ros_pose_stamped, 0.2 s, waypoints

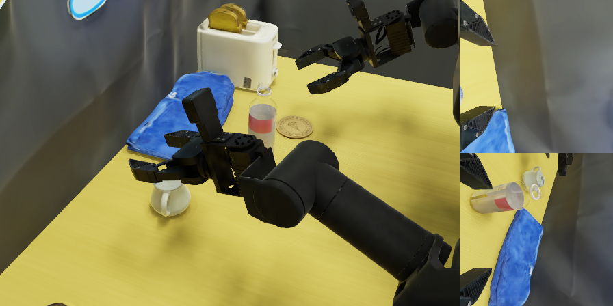R 344 -164 164, 79 44 -43, 49 -87 -1, 108. L 526 206 168, 92 -22 -32, -24 -97 -2, 91. Camera 134 762 711, 29 -72 -64, -93 -37 0
right_pose: {position: {x: 0.3437, y: -0.1644, z: 0.1640}, orientation: {x: -0.819, y: -0.211, z: -0.516, w: 0.136}}
right_gripper: {position: 0.1080}
left_pose: {position: {x: 0.5258, y: 0.2058, z: 0.1683}, orientation: {x: 0.805, y: -0.101, z: 0.581, w: 0.063}}
left_gripper: {position: 0.0912}

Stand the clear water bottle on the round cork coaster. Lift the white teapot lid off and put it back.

right_pose: {position: {x: 0.3380, y: -0.1376, z: 0.1562}, orientation: {x: -0.809, y: -0.224, z: -0.522, w: 0.152}}
left_pose: {position: {x: 0.5041, y: 0.1997, z: 0.1504}, orientation: {x: 0.810, y: -0.111, z: 0.572, w: 0.072}}
left_gripper: {position: 0.0877}
